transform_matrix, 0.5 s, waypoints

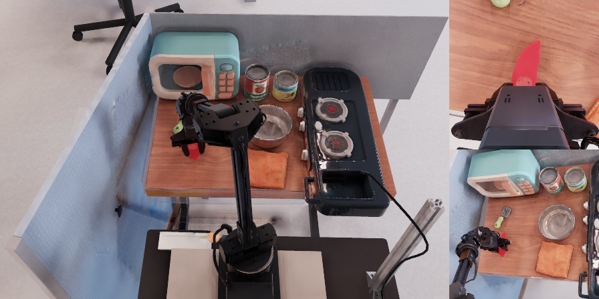R 278 122 49, 0 0 -100, 23 -97 0, 27. Camera -366 38 889, 61 1 -79, 1 -100 0
matrix: 0.973 0.232 -0.003 0.278 0.232 -0.973 -0.002 0.122 -0.004 0.001 -1.000 0.049; gripper: 0.027

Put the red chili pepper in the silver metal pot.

matrix: 0.972 0.234 0.010 0.347 0.234 -0.972 0.000 -0.037 0.010 0.002 -1.000 0.089; gripper: 0.009
